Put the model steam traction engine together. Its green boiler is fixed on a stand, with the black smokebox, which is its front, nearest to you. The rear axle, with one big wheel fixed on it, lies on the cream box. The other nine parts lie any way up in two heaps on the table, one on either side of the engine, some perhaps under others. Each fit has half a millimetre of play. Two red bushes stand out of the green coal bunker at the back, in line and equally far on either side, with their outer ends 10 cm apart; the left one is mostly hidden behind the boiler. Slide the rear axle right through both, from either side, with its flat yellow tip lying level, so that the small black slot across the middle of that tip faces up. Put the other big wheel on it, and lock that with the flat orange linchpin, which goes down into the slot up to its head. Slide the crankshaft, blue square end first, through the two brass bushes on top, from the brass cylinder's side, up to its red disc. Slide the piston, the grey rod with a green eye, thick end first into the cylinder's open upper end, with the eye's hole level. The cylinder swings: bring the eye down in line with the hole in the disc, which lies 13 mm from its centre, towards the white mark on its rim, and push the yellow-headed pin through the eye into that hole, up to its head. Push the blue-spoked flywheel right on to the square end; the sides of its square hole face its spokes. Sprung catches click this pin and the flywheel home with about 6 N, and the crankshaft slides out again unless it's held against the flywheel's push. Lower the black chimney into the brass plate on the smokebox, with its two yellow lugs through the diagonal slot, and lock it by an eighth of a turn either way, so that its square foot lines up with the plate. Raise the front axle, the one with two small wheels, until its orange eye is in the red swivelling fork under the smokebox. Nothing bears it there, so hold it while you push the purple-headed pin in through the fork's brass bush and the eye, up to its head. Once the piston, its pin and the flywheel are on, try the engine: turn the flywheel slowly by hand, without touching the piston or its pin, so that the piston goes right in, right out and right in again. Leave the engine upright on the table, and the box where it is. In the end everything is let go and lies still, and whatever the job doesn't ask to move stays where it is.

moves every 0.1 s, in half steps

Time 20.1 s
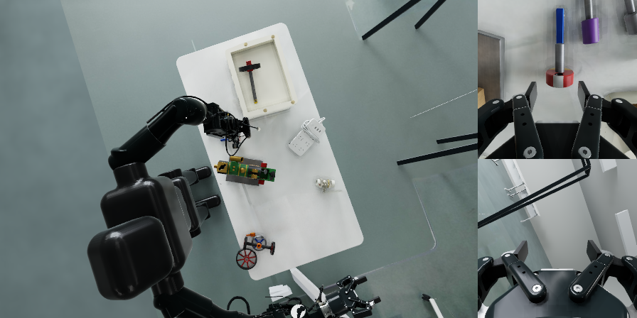C588 R619742149588487546507408461088e499742116 L499840292518598493513490401057e458721299

L504444501
L502466501
L504488499
hold
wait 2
L500502500504500508500
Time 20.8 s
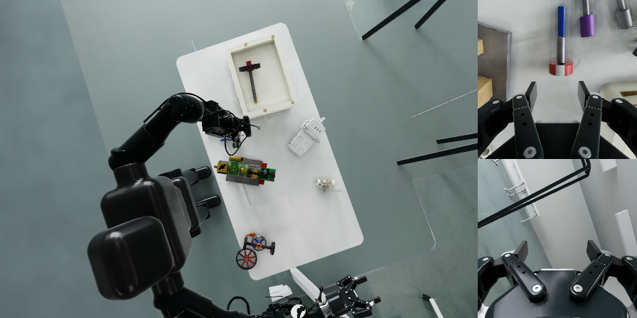C588 R619742149588487546507408461088e499742116 L499834292517598493514491401057e457716299

L498504499506500515500
L503512499508502520500
L503520499509502522500
L503514497506502513500
L504514495
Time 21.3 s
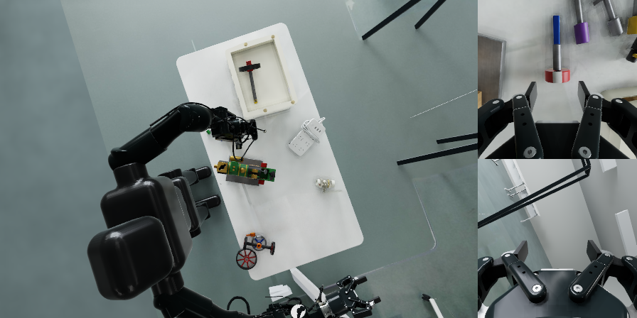C588 R619742149588487546507408461088e499742116 L498837293503600499514499401057e462720293

L501516498
L501518498
L501514498
L501514498
L501516498
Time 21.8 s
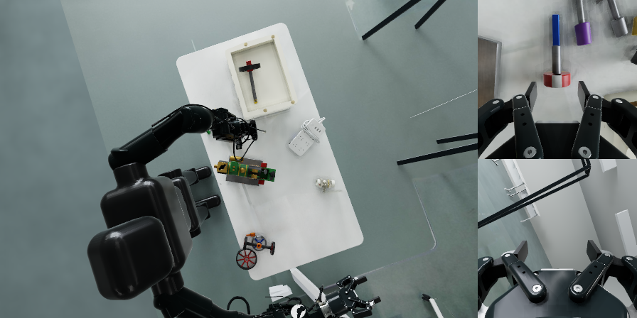C588 R619742149588487546507408461088e499742116 L498841293502600500514499401057e463723293

L501510496
L501504496
hold
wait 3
L501506498500500494500
L501510496502500488500
